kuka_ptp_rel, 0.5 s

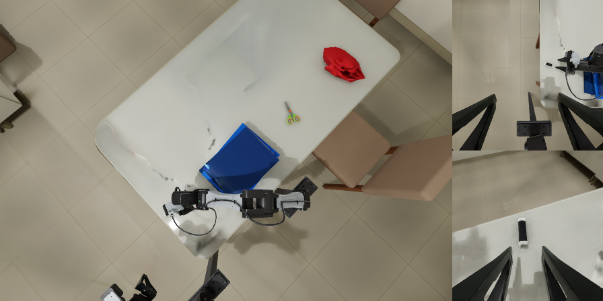R joints 44 139 97 -5 -21 -19, 391 151 50, 22 70 -68, 95 -31 -2, 46. L joints 13 76 98 -84 6 10, 272 352 353, 47 0 -88, 1 -100 1, 97. Camera 313 -114 1086, 10 -10 -99, -70 -71 0

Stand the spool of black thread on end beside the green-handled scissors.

R: PTP_REL {A1 0.04, A2 2.05, A3 2.21, A4 -0.42, A5 -0.49, A6 -0.45}
R: GRIP(45.5)
L: GRIP(98.1)
